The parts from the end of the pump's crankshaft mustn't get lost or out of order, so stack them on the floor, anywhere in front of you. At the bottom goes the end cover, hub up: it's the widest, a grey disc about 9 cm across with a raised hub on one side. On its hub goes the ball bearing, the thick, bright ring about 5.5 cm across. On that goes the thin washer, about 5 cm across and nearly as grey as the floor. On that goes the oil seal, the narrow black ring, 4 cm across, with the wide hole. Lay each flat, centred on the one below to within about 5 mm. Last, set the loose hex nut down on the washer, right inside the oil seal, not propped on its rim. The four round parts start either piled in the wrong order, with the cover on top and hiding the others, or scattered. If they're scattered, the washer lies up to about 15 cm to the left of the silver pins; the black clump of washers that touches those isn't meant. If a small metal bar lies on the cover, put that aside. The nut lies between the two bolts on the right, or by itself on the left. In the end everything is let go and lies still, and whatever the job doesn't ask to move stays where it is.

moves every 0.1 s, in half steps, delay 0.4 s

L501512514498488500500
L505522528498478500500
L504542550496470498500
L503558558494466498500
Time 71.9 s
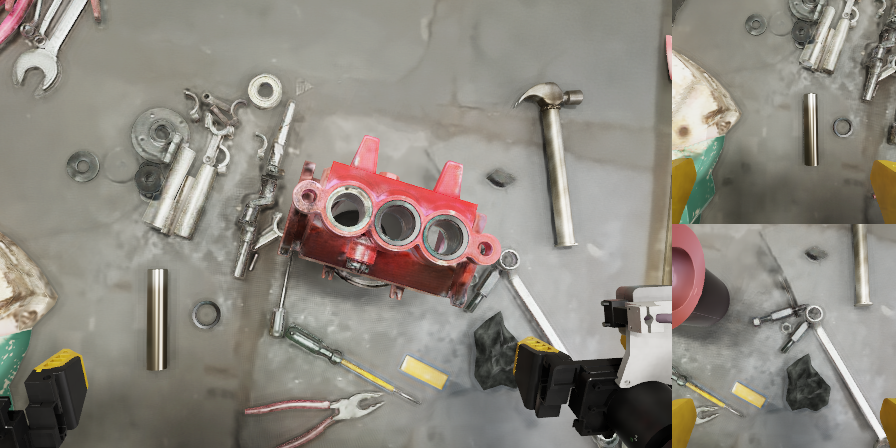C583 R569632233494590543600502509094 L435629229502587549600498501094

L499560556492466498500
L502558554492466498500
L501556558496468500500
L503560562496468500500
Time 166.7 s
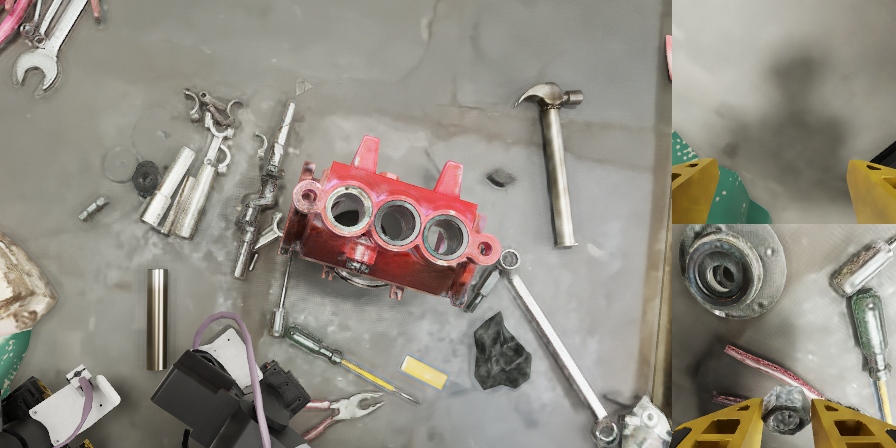C583 R490682209501600495575503566023 L424679200503600498563496423069

R465510512 L466484496502530502500
R473510511 L470486497500528502500
R480508507 L476486499500522502500
R488512505 L476488499502520502500
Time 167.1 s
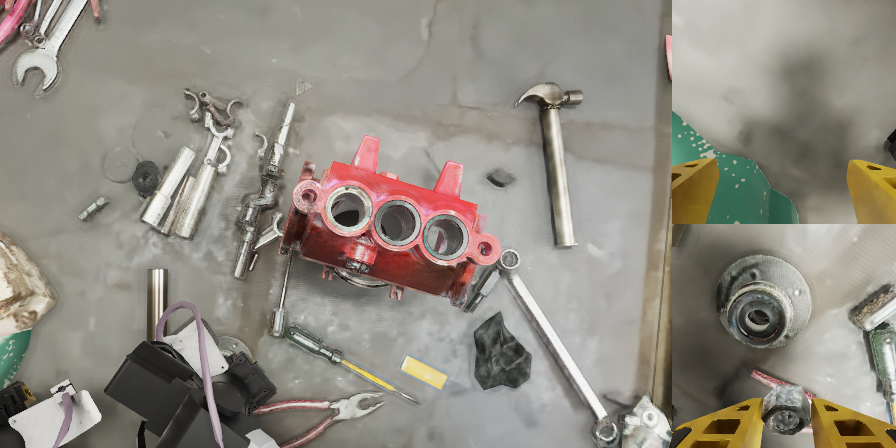C583 R480682212500600495576503565023 L418679198503600498552496415069

R492516504 L476488497502518502500
R494522504 L474488497502516504500
R496524504 L474486499502516504500
R494524504 L476486501500516504500
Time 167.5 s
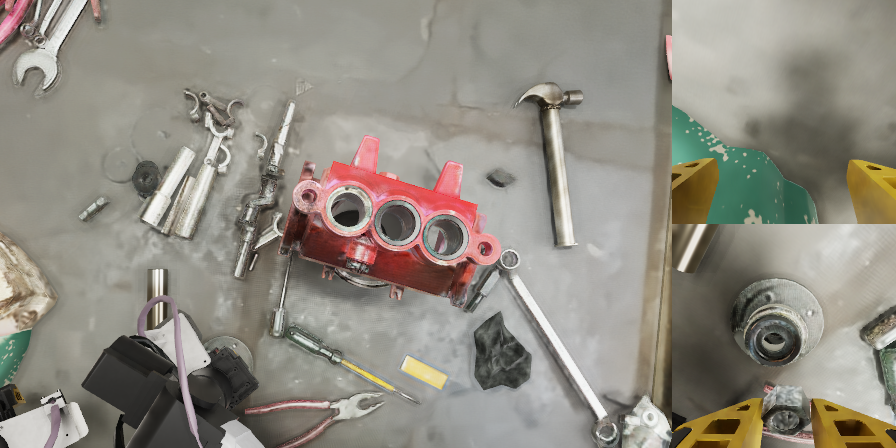C583 R475683214500600495576503565023 L414678197503600497543496410069

R496520504 L480488501500512502500
R500516502 L486490501500508502500
R502514502 L488490501502506502500
R500514502 L490488502
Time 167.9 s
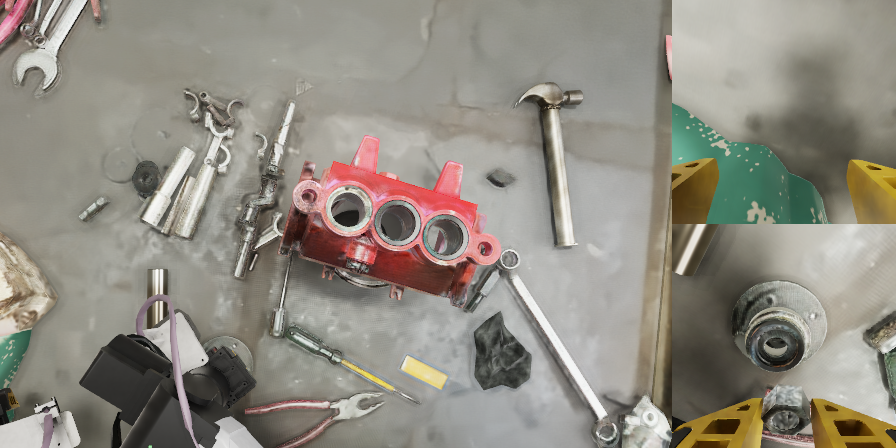C583 R475684214501600495576503565023 L412678196503600497538497407069

R500514502 L490488502
R500514502 L492490502
R502512502 L494494502
R504510500
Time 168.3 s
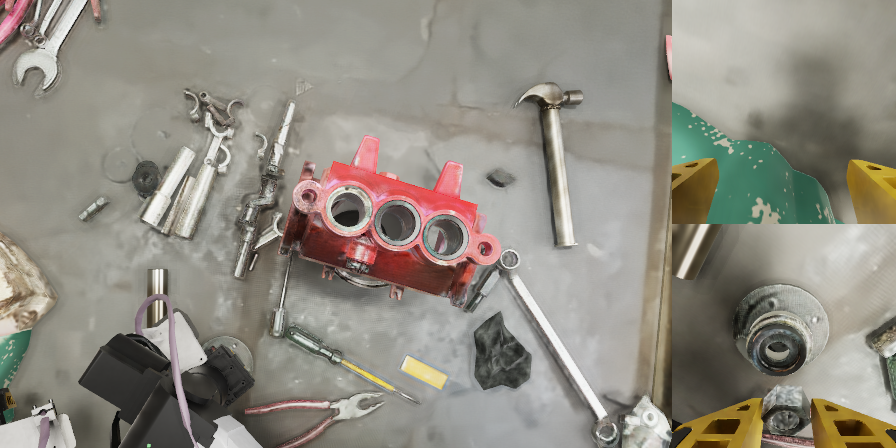C583 R474685214500600495576503565023 L411678196503600497535496406069

R504508500
R506506500
R506506498
R506506498
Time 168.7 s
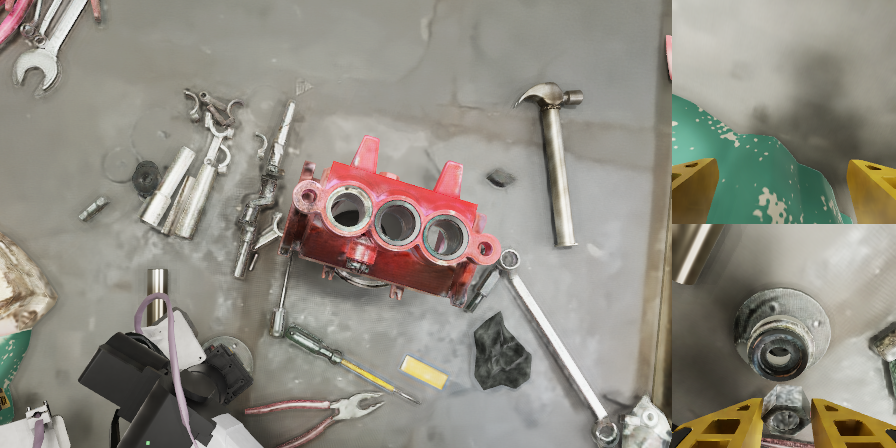C583 R474686214500600495576503564023 L409676197502600498533498406069

R504504498
R502500500
hold
hold
